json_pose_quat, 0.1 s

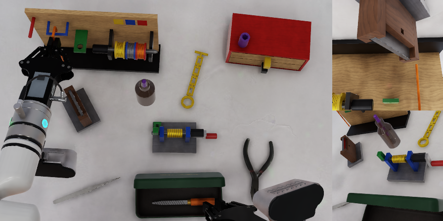R 220 -55 61, 35 54 -77, 32 -84 -44, 20. L 479 244 129, 95 -4 -31, 4 100 -1, 3. Camera 157 26 916, 26 2 -96, 7 -100 0
{"right": {"position": [0.220, -0.055, 0.061], "rotation": [0.263, -0.934, -0.108, -0.218], "gripper": 0.020}, "left": {"position": [0.479, 0.244, 0.129], "rotation": [0.588, 0.014, 0.809, -0.018], "gripper": 0.003}}

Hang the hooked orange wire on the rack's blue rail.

{"right": {"position": [0.225, -0.082, 0.057], "rotation": [0.213, -0.941, -0.106, -0.240], "gripper": 0.018}, "left": {"position": [0.482, 0.244, 0.129], "rotation": [0.588, 0.018, 0.808, -0.018], "gripper": 0.001}}
